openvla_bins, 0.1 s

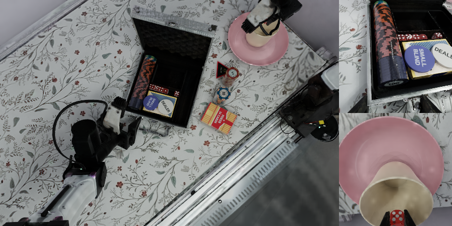R 289 -276 738, 2 23 97, -60 -78 20, 14. L -120 10 756, 44 -58 68, 88 41 -23, 62. Camera 767, -1 -23 -97

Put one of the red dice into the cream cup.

128 129 134 129 128 128 0 128 128 128 128 128 128 121
